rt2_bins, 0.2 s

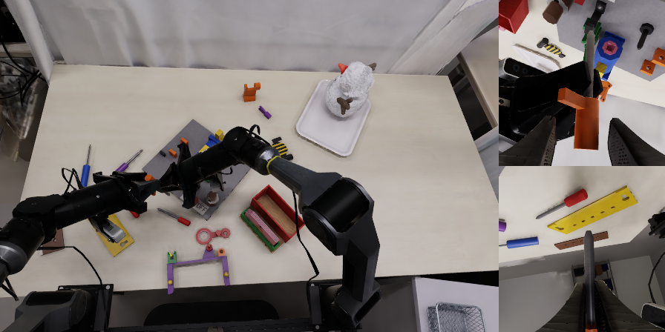R 258 124 151, -21 79 -57, -98 -15 16, 6. L 252 152 191, 53 -67 -52, 55 74 -39, 37. Camera -3 0 859, 41 -11 -91, -2 -99 11

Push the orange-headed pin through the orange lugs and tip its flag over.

0 128 128 128 128 128 128 255 128 128 128 128 128 128 174
